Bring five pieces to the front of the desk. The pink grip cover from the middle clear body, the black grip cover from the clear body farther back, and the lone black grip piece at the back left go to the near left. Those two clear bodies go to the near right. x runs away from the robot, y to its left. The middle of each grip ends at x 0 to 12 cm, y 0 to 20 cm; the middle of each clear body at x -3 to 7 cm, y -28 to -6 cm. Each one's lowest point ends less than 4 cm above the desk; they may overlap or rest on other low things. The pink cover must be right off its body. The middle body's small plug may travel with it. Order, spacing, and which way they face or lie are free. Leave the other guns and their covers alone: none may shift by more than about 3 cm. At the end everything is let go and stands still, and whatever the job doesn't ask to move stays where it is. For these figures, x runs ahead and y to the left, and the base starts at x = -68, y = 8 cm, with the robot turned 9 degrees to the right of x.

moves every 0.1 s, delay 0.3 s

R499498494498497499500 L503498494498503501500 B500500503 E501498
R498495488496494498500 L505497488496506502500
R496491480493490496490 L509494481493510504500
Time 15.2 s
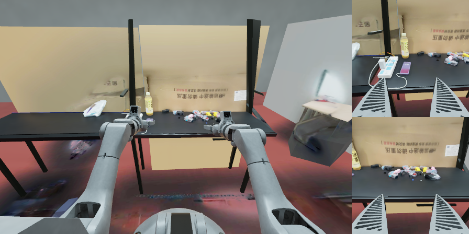C527 R560614442499544590600499502119e552593285 L450608445500542591600502499118e436591288 E500527

R495488475491488494490 L511492475491512506500
R498486472490487493489 L509490472490513507500
R498486471490486493493 L509490472489514507500
R500485471490486493489 L508489472489514507500
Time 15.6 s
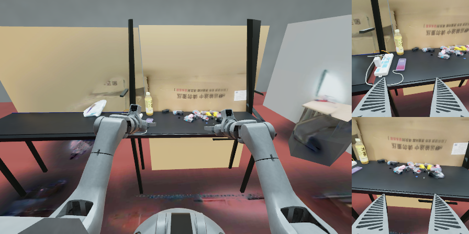C527 R558612436491551586599496513110e559592286 L453607438508549587599505488118e431589289 E500527

R501484471490486492493 L505488472489514508500
R509485469489487490490e600436521 L502489464487515510495e420405516
R510484462486485489493e593424523 L498489456484517512495e427393516
R515480457484484488490e585414522 L494487451482518512500e439385516
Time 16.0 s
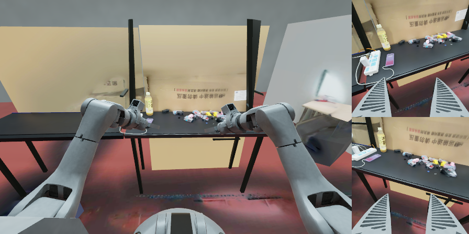C527 R553608424477562575594493534095e578587292 L461604429521560577594508468118e416578295 E500527

R521475457485484488493e571410519 L488483452482518513500e454385515
R527470465488486489490e553415515 L482477459485516512500e470393512
R524462482493489491493 L482467476490512509500e487413509
R506468482493488493490 L497467484493511506500
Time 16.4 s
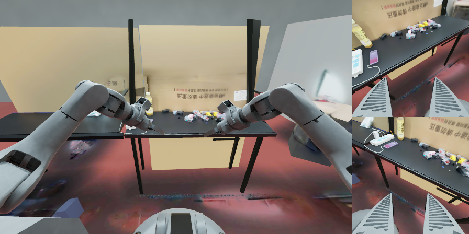C527 R547607409469576557583492556080e601569298 L471606414531574560583510445113e400553301 E500527

R503471481493488494493 L507471483494512505500
R503475493498493497500 L503480493497508504500
R501481493498494497493 L503482495497506503495
R499491485495492496493e502470505 L506490487495508503495e510469506
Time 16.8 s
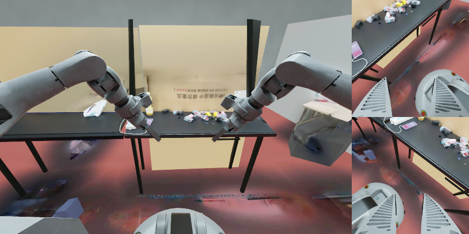C527 R551601395469588536569494573065e614543303 L470601399531587537568506427113e395522306 E500527

R498486488496493496500e501468505 L507487488496508503500
R499480497499495498500 L506484496499506502500
R498486497499495498495 L506490495498504502500
R498492495498496499495 L504494494498504502500e509478503
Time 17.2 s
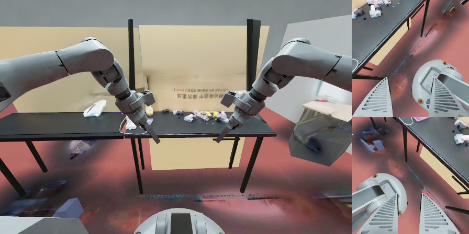C527 R552596388471592525559497580056e616531305 L471597392530592525558503419108e399509309 E500527

R498493496498497499500 L503496495498504502500e508477501
R499495497499497499500e500482501 L506487501500503500500
R499496497499497499500e501481500 L504492499499503500500
R499488501500497499500 L503497496498503501500
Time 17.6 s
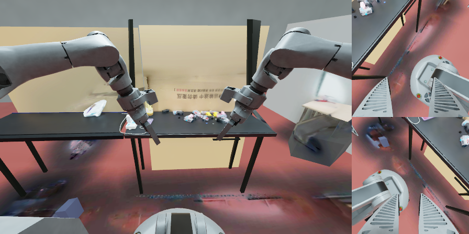C527 R551593386471594521555499583051e615525306 L473597388528594520554502416108e401503310 E500527

R498491498499497499500 L503496496499503501500e509481500
R498496499 L503497498e508480499
L503489507
Re501493499 L502494504
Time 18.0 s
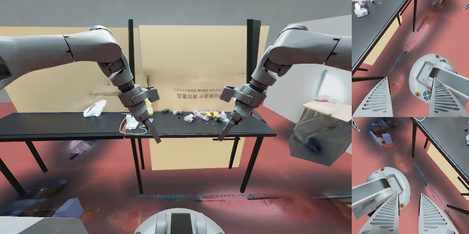C527 R551592383472595517552500586051e615520306 L474595386528595516550499413108e404498311 E500527

Re501493499
R500495504
hold
hold
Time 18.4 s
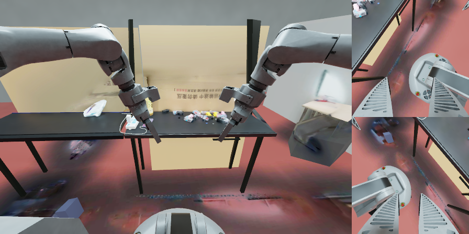C527 R551592383472595516551500586051e615519307 L474594387528595516549500413108e405494310 E500527

hold
hold
hold
hold
B505500500
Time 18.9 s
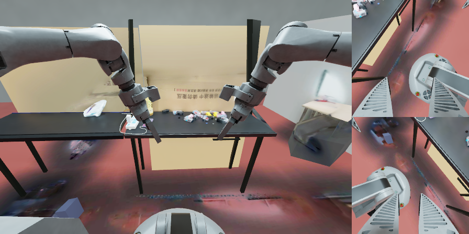C527 R551591384472595517551500586051e615518307 L475594387528594516549500413108e405493310 E500527

B510500500
B515500500
B519500500
B521500500
B522500500
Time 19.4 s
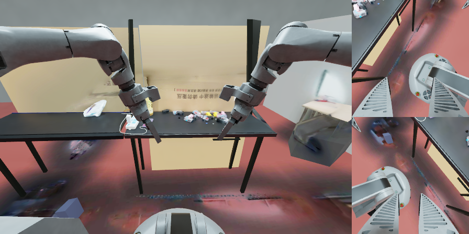C527 R551591384472595516551500586051e615518307 L475594387528594516549500413108e405493311 E500527

B522499500
B522499500
B522499500
B523499500
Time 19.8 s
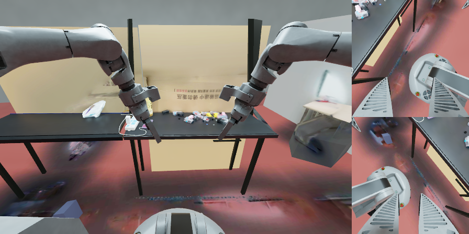C527 R551593382472595517551500586051e615520305 L475596386529594516549500413108e405496310 E500527

B523499500
B523499500
B523499500
B522499500
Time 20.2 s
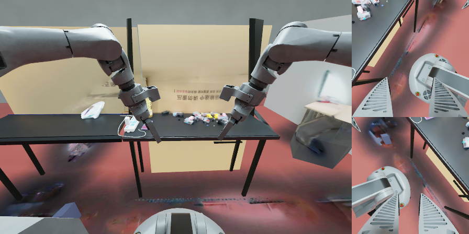C527 R551586384472595516551500586051e616513307 L475589387528594517549500413108e406489310 E500527

B522498500
B522498500
B522498500
B522498501
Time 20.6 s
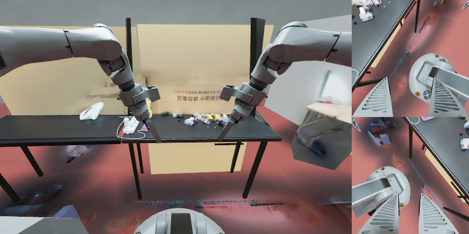C527 R553594383472595517551500586051e617520306 L477596387529594516549500413108e407496311 E500527

B522498500
B522498500
B522498500
B522498500
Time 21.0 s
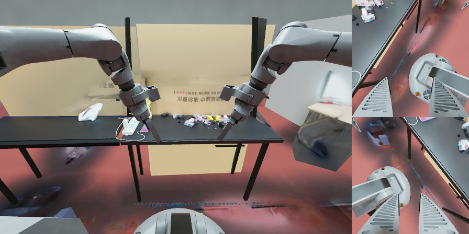C528 R551593383472595516551500586051e616520306 L475596386528594517549500413108e405496309 E500527

B523498500
B523497500
B523497500
B522497500
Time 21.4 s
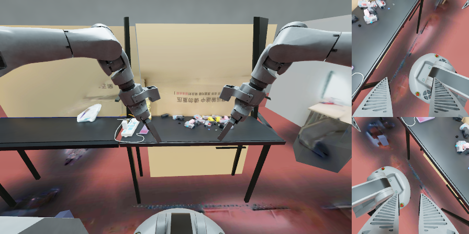C528 R553591383472595517551500586051e617518306 L477594386528594516549500413108e407494310 E500527

B522497500
B522498500
B522498500
B522498500
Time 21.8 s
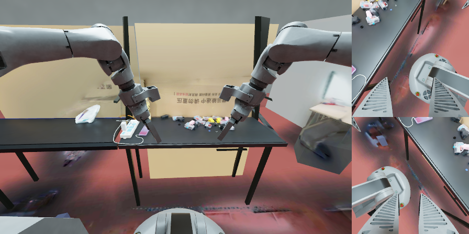C527 R555593381472595516550500587051e620519304 L479595383528594517550500414108e410495306 E500527

B522498500
B522498500
B523498500
B523497500
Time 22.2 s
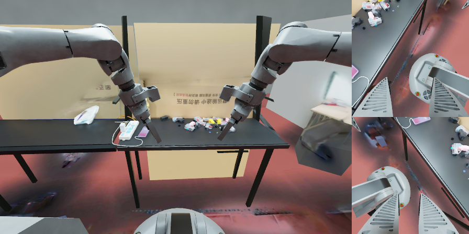C528 R552594384472595516551500586051e616520306 L475596387528594516549500413108e406496311 E500527

B523497500
B523497500
B522497500
B522498500
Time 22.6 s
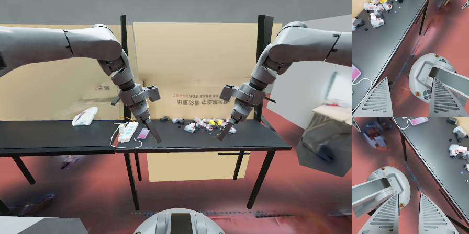C527 R549590382472595516551500586051e613517305 L473593386528594516549500413108e403493309 E500527

B522498500
B522498500
B522498500
B522498500
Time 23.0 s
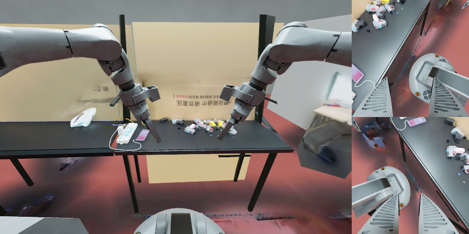C527 R551591378472595516551500586051e616518301 L475594381528594516549500413108e406494305 E500527

B522498500
B522497500
B523497500
B523497500
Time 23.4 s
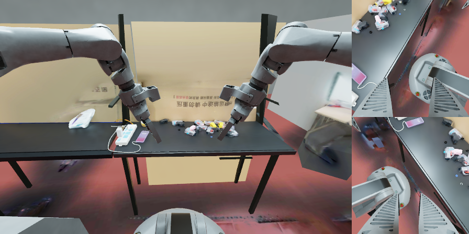C528 R554593381473595517552500585051e617519303 L478595386529594516547500412108e407495311 E500527

B523498500
B523498500
B522498500
B522498500
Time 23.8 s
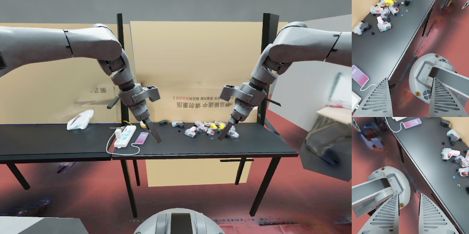C527 R552590385472595516550500586051e617517309 L476593388528594517549500413108e407493312 E500527

B522498500
B522497500
B522497500
B522497500
